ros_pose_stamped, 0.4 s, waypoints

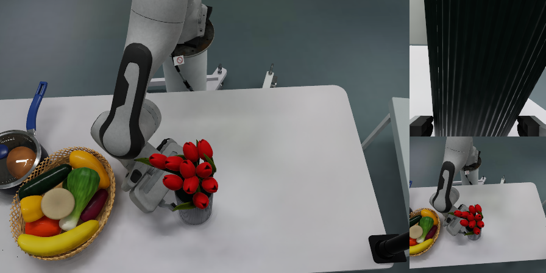R 623 227 78, 27 86 -43, 96 -22 16, 78. Camera 894 368 967, -45 -13 -88, -30 96 1
pose: {position: {x: 0.6226, y: 0.2265, z: 0.0776}, orientation: {x: -0.634, y: -0.559, z: -0.457, w: 0.277}}
gripper: {position: 0.0780}

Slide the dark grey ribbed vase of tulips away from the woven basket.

pose: {position: {x: 0.6096, y: 0.2870, z: 0.0750}, orientation: {x: -0.513, y: -0.651, z: -0.405, w: 0.387}}
gripper: {position: 0.0778}
